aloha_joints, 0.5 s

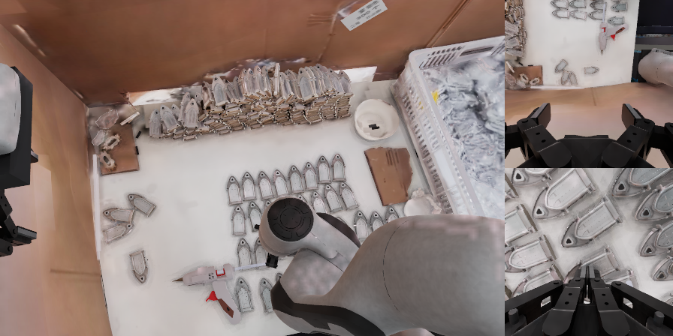R joints 28 10 9 -157 -7 167 114, 306 -29 31, 1 1 -100, -91 42 -1, 1. L joints 0 -32 -1 -117 0 83 44, 358 274 511, -4 2 -100, -100 0 4, 85. Camera 215 44 901, 31 -6 -95, -19 -98 0
[0.004, -0.553, -0.021, -2.040, 0.005, 1.447, 0.770, 1.00, 0.493, 0.176, 0.164, -2.737, -0.120, 2.923, 1.995, 0.01]

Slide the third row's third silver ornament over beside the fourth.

[0.004, -0.553, -0.021, -2.040, 0.005, 1.447, 0.770, 1.00, 0.488, 0.115, 0.170, -2.863, -0.117, 2.976, 1.998, 0.00]
